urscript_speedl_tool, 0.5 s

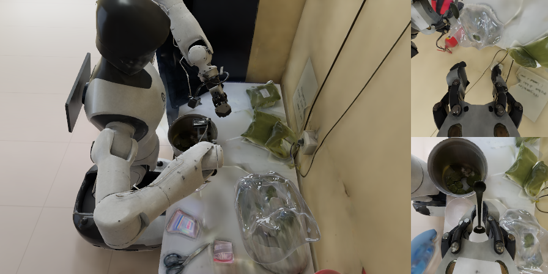R 23 900 611, 6 73 68, 99 -12 4, 14. L 89 812 718, 43 64 -64, 23 61 76, 53. Camera 1147, 0 81 59, 100 -1 0

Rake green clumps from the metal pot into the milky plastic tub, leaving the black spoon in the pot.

speedl(in_tool([-0.003, -0.049, -0.010, 0.10, -0.04, 0.13]), a=5) # right
rq_move(255) # right
speedl(in_tool([0.000, 0.000, 0.000, 0.00, 0.00, 0.00]), a=5) # left
rq_move(141) # left
